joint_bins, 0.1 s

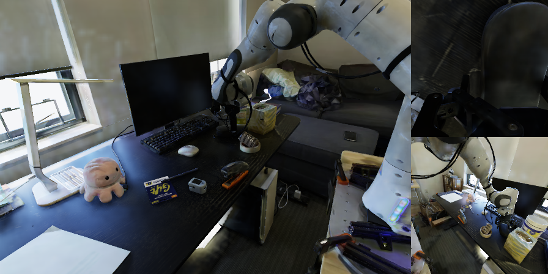R joints -8 53 -21 -90 20 142 115, 624 -326 21, 2 -10 -99, 50 -86 9, 88. Camera 162 615 506, 51 -74 -44, -84 -54 -5

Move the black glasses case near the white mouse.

128 128 128 128 129 129 127 255
